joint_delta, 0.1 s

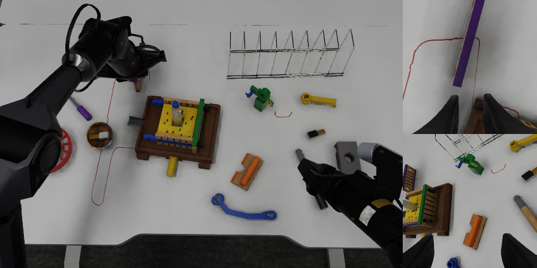R joints 21 42 -26 -2 29 45, 219 -211 210, 70 32 -64, -12 -83 -54, 61. L joints -19 126 -103 1 54 -32, 490 156 96, 29 -7 -96, 20 -97 13, 21. Camera -7 -10 853, 42 1 -91, 2 -100 -1

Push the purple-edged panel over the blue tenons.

R500500500500500500501 L502514474530486560501
